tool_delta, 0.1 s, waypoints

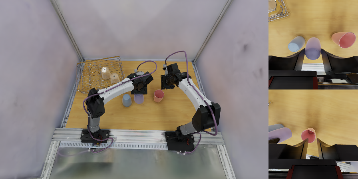R 224 781 487, -17 88 45, 98 11 15, 34. L 33 789 449, 4 89 46, 100 -3 -1, 62. Camera 945, 0 86 52, 100 0 0

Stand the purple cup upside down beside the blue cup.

R483510511492492494501 L485492531507500502459
